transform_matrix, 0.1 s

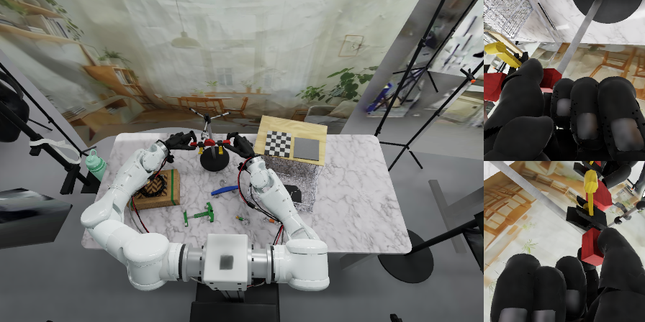R 558 42 315, 16 96 21, -99 17 0, 14, tips 6 -130 191, 20 -144 183, 11 -119 113, 15 -111 103, 21 -115 97. L 581 198 256, -5 -85 -53, 100 -5 0, 14, tips -20 144 197, -16 155 197, -11 118 119, -7 115 105, 2 117 92. Camera -141 -50 1289, 52 2 -85, 2 -100 -1
right matrix: 0.031 -0.986 0.164 0.558 0.210 0.166 0.963 0.042 -0.977 0.004 0.212 0.315; gripper: 0.014; thumb: 0.006 -0.130 0.191; index: 0.020 -0.144 0.183; middle: 0.011 -0.119 0.113; ring: 0.015 -0.111 0.103; little: 0.021 -0.115 0.097
left matrix: 0.027 0.999 -0.046 0.581 0.529 -0.053 -0.847 0.198 -0.848 -0.001 -0.530 0.256; gripper: 0.014; thumb: -0.020 0.144 0.197; index: -0.016 0.155 0.197; middle: -0.011 0.118 0.119; ring: -0.007 0.115 0.105; little: 0.002 0.117 0.092

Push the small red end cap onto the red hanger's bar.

right matrix: 0.028 -0.987 0.156 0.555 0.209 0.159 0.965 0.038 -0.977 0.006 0.211 0.316; gripper: 0.000; little: 0.021 -0.115 0.096
left matrix: 0.030 0.998 -0.048 0.581 0.528 -0.056 -0.848 0.197 -0.849 0.000 -0.528 0.256; gripper: 0.003; thumb: -0.021 0.144 0.197
